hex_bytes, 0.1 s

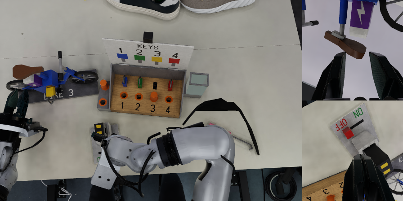R -106 722 71, -26 96 11, -91 -29 30, 0. L -349 695 212, 13 0 99, -92 36 13, 29. Camera 835, 0 96 27, 100 0 0

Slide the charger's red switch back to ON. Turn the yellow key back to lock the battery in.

8037CD8137D388F8B4FFF8338297F87FC7F871EA21
